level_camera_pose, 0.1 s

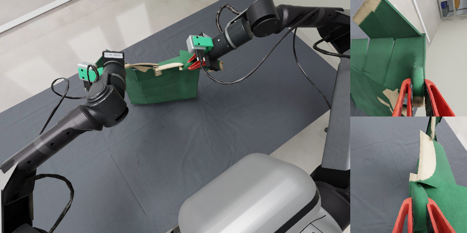R 51 536 359, -70 71 -7, -18 -9 98, 12. L -163 493 339, -14 56 82, 11 -81 57, 12. Camera 926, 0 94 33, 100 0 0
R513634340430571493482491598012 L459623335486556582511419557012

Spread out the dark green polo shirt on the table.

R513635339430571494482491598000 L458624334485556581512419558000
